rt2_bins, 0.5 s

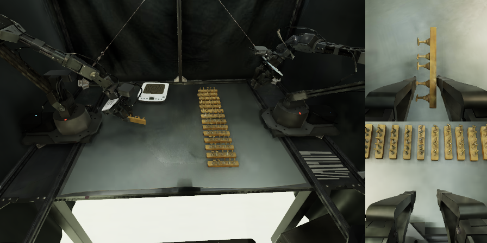R 93 -322 161, 0 58 -81, 100 0 0, 28. L 9 231 65, -7 -48 -87, -95 31 -10, 28. Camera -696 24 588, 79 -3 -62, -4 -100 -1

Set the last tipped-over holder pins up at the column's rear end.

0 106 175 132 131 128 126 27 123 115 135 122 102 132 255
